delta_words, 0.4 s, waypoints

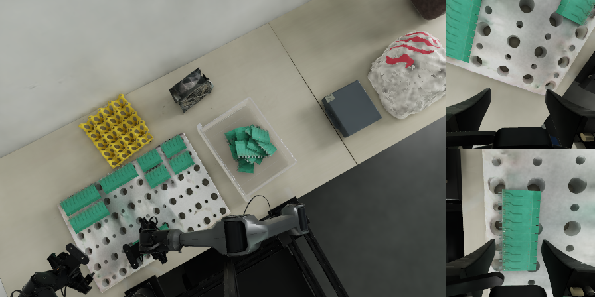R -239 1045 -168, -15 98 -14, -51 4 86, 69. L -467 984 -245, 1 100 -1, 78 -2 -63, 82. Camera 1111, 0 99 15, 100 0 0

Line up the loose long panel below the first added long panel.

R right 42 up 25 away 121 cw 23 tipright 4 open 10 L right 68 down 17 away 49 cw 7 tipright 1 close 5
